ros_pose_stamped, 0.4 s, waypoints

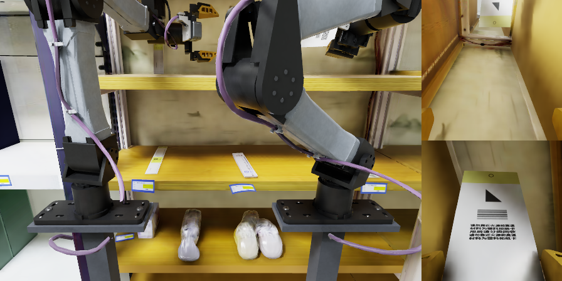R 210 -292 374, 99 9 -6, 8 -22 97, 74. L 344 -8 379, 9 -100 -1, -8 1 -100, 93. Camera -413 2 293, 96 0 -29, 0 -100 0
right_pose: {position: {x: 0.2104, y: -0.2918, z: 0.3738}, orientation: {x: 0.550, y: 0.478, z: 0.555, w: 0.400}}
right_gripper: {position: 0.0736}
left_pose: {position: {x: 0.3442, y: -0.0083, z: 0.3794}, orientation: {x: -0.059, y: 0.710, z: -0.702, w: 0.002}}
left_gripper: {position: 0.0930}

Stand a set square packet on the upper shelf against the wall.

right_pose: {position: {x: 0.2651, y: -0.2373, z: 0.3797}, orientation: {x: 0.418, y: 0.585, z: 0.614, w: 0.326}}
right_gripper: {position: 0.0692}
left_pose: {position: {x: 0.3447, y: -0.0083, z: 0.3782}, orientation: {x: -0.059, y: 0.710, z: -0.702, w: 0.000}}
